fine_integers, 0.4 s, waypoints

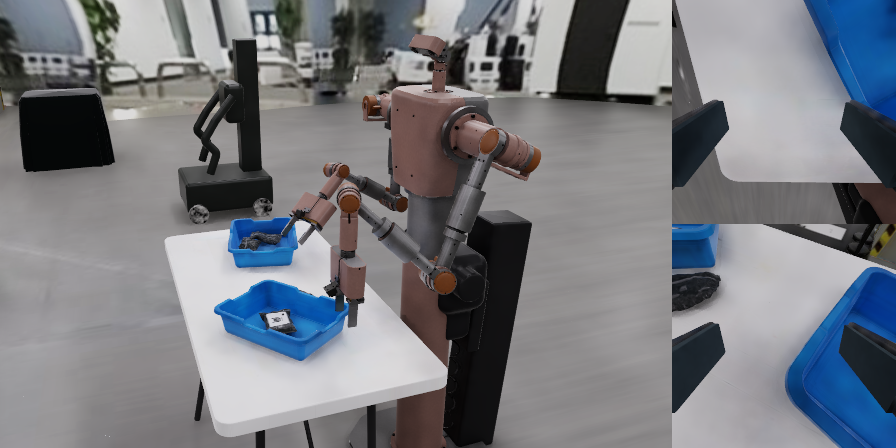R 423 -170 124, 71 28 -64, 43 -90 8, 78. L 458 416 135, 3 0 -100, 1 -100 0, 78. Camera 943 1677 868, -32 -88 -34, -94 34 0
42342,-17019,12411,-26661,-6519,-12729,7800,45829,41595,13538,-31387,-108,-436,7800

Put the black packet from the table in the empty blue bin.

45802,-1336,10064,-25974,-10372,-8877,7800,45829,41594,13537,-31391,-113,-457,7712
